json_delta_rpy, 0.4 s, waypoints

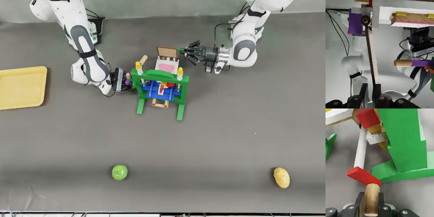R 329 -164 29, -12 74 -66, 93 -16 -34, 19. L 238 106 215, -16 -99 0, 98 -16 -10, 10. Camera 827 39 1061, -32 -4 -95, 0 100 -4

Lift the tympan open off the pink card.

{"right": {"position": {"x": 2.9, "y": -0.4, "z": 2.4}, "rotation": {"roll": 0.0, "pitch": -0.1, "yaw": -0.7}, "grip": 0.00}, "left": {"position": {"x": -37.6, "y": 6.4, "z": 9.8}, "rotation": {"roll": -3.2, "pitch": -17.5, "yaw": -0.4}}}
